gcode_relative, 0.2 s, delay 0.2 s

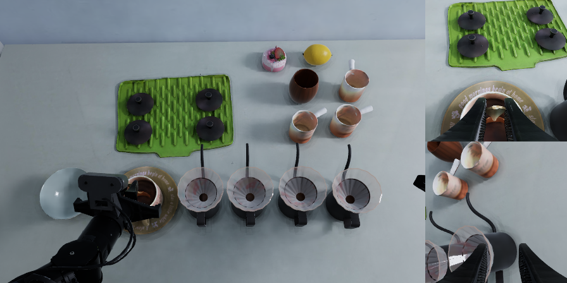R 253 -362 183, 56 33 -76, -20 -84 -51, 27. L 242 220 152, 79 -5 -60, -5 -100 2, 16. Camera -1 6 862, 44 6 -90, 5 -100 -4

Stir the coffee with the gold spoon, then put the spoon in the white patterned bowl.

T1 G91 G1 X0.0 Y0.0 Z0.0 A0.0 B0.0 C0.0 S28.2
T2 G91 G1 X9.1 Y-4.3 Z1.2 A0.3 B-0.4 C-0.5 S0.0
